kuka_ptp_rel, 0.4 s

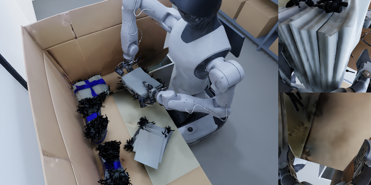R joints -134 68 86 -122 47 7 -5, 325 -282 104, 23 10 -97, 39 -92 -1, 116. L joints 95 -79 -63 -119 28 25 -56, 273 -55 157, 24 -81 -54, 2 -55 83, 121. Camera 597 528 1186, -23 -48 -85, -90 43 0

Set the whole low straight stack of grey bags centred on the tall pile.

R: PTP_REL {A1 3.08, A2 4.50, A3 9.67, A4 0.14, A5 8.25, A6 2.86, A7 6.33}
R: GRIP(120.6)
L: PTP_REL {A1 -0.85, A2 4.47, A3 -9.74, A4 -4.50, A5 -6.24, A6 1.31, A7 -6.65}
